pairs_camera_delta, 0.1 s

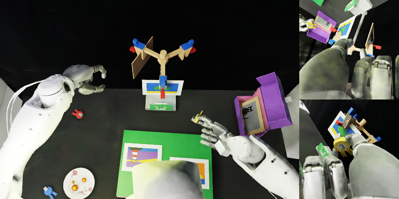R 186 78 1055, -85 -51 10, 12 -39 -91, 32, tips -48 -78 198, -44 -116 199, -22 -77 99, -1 -79 92, 17 -86 81. L -177 -69 1031, 52 24 82, -6 -95 32, 27, tips -45 81 195, -43 115 196, -20 76 100, 0 78 94, 19 84 83. Camera 1232, -1 -45 -90

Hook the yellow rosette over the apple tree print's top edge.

R: position x=-2 y=-3 z=-2 rotation rx=+0.0 ry=-0.7 rz=+0.9 grip=-12 thumb thumb_x=+0 thumb_y=+0 thumb_z=+0 index index_x=+0 index_y=+0 index_z=+0 | L: position x=+0 y=+0 z=+0 rotation rx=+0.0 ry=-0.1 rz=+0.1 grip=+1 thumb thumb_x=+0 thumb_y=+0 thumb_z=+0 index index_x=+0 index_y=-1 index_z=+0 middle middle_x=+0 middle_y=+0 middle_z=+0 little little_x=+0 little_y=+0 little_z=+0
